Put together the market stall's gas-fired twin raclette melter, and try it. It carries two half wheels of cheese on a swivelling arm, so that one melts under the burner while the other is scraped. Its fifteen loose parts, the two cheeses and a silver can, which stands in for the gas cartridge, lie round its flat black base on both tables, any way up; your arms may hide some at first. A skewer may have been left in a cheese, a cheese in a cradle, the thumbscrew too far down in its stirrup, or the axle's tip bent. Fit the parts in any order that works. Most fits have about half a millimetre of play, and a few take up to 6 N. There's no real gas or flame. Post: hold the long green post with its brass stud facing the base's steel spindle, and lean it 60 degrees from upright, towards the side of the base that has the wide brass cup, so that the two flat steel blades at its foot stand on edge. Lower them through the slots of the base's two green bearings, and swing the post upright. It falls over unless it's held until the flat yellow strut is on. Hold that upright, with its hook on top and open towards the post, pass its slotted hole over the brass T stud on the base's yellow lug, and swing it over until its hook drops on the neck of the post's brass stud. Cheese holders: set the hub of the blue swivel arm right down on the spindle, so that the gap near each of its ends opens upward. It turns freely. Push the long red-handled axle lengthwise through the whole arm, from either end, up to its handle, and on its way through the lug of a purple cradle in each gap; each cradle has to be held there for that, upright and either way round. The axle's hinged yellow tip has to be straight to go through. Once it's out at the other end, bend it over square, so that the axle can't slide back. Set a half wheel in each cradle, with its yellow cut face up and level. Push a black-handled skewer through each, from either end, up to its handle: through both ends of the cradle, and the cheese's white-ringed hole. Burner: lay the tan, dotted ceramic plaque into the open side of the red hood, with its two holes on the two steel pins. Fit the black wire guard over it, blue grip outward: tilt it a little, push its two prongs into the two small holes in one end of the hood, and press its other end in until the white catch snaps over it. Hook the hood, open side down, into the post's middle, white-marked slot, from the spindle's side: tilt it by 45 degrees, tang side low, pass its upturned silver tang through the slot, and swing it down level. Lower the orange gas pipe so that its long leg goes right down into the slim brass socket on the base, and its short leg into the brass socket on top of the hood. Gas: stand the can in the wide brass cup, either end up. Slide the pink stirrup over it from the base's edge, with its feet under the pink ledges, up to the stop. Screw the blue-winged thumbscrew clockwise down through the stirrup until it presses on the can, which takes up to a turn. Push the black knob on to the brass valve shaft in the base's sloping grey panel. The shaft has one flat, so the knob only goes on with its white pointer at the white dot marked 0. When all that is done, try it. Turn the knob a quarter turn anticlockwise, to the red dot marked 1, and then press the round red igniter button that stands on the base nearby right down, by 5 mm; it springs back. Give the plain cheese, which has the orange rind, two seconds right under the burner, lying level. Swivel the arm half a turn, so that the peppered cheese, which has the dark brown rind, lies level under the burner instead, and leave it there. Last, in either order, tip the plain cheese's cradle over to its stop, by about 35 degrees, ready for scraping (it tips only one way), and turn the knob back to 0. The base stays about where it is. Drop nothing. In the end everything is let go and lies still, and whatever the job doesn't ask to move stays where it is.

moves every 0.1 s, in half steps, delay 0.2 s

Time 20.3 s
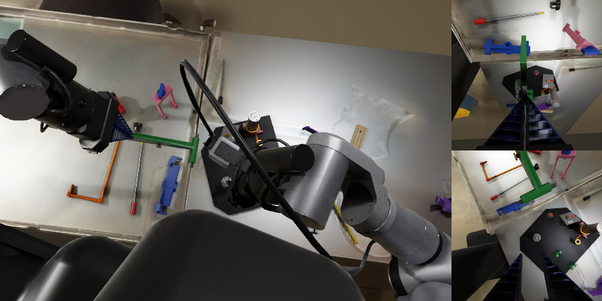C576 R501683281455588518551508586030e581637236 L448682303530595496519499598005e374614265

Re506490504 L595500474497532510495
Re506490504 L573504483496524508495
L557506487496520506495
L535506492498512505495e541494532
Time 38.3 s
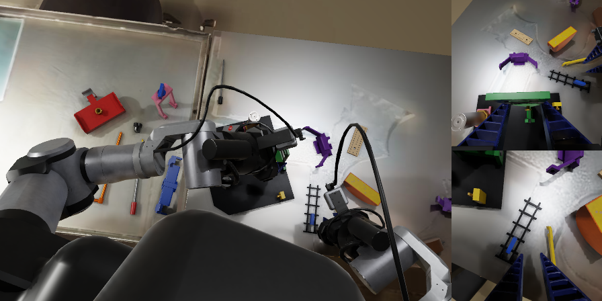C576 R570732262491595531592496539027e599628193 L534703299568571519525502403045e423654276

R545506491471494491500 L504498492
R530506494481494494500 L502498495
R519502500490496495500
R506500500495498498500
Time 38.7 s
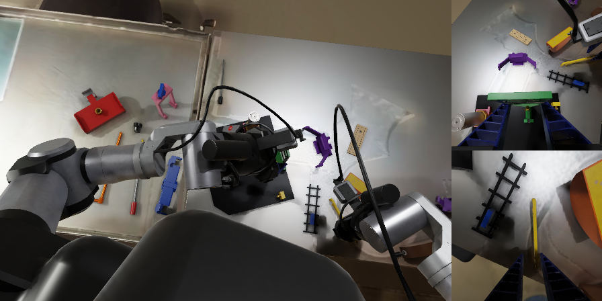C576 R581734257498600505589500545027e600628205 L534703298568571518524501403044e423654276

R502500506
R499500504
R499500504
R498500505
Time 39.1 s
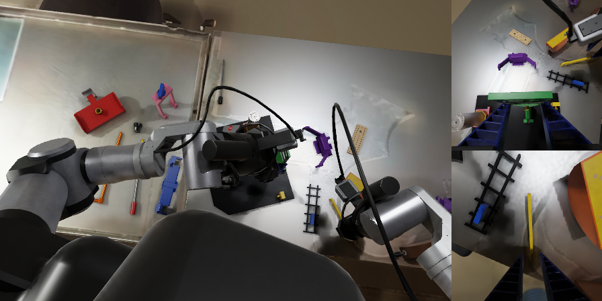C576 R583734257499600501589500546027e599628207 L534703298568571518524501403044e423654276

R498498505
R499498504
R499498504
R499498504
R498500505
R498500507
R498498507
R499498504
R499498504
R499498504
R499500504
R499500504
R499500504
R499498504
R499500504
R499500504
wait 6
R500508500500500500494
R500518500501500502494
R501526497
R502532495502500499500
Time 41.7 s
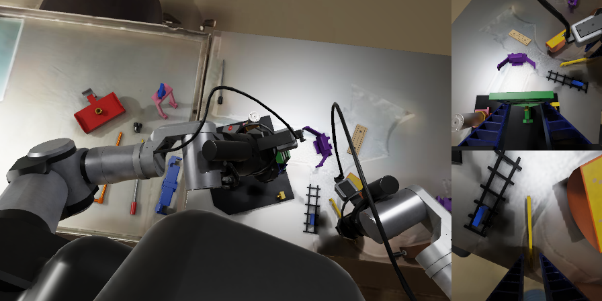C576 R582735258499600502589500546023e599629208 L534703298568571518524501403044e423654276

R501532496
R498530494
R499524498
R501518497
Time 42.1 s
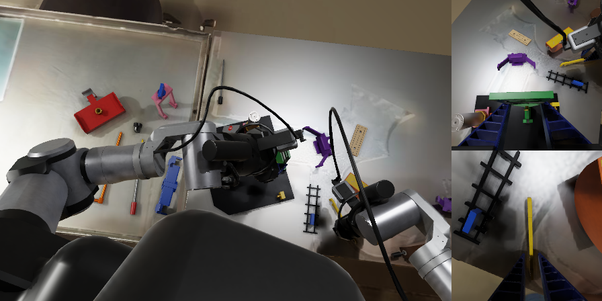C576 R582741258499600503588500547022e597632208 L534703298568571518524501403044e423654276

R501510497
R501504497
hold
hold
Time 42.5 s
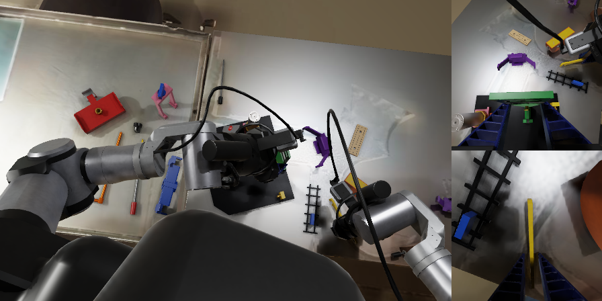C576 R583744258499600503589500546022e596634209 L534703298568571518524501403044e423654276

R499500498498502501478
R499500498498502501478
R502500499500500500492
hold
